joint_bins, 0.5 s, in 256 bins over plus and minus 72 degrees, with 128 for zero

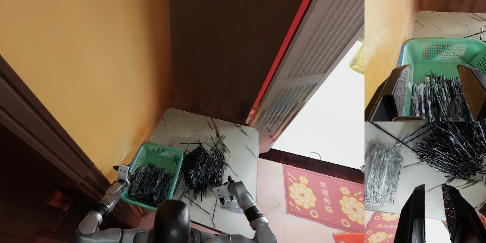R joints 61 -104 -66 -20 11 2 56, 254 -254 200, 39 7 -92, 87 31 39, 16. L joints -21 118 -40 -24 -106 -15 -3, 331 234 248, 90 -25 -35, -26 -96 1, 49. Camera -56 -18 1102, 64 0 -77, 2 -100 1

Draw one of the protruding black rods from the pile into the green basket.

58 149 204 135 101 101 137 50 128 128 128 128 128 128 128 155
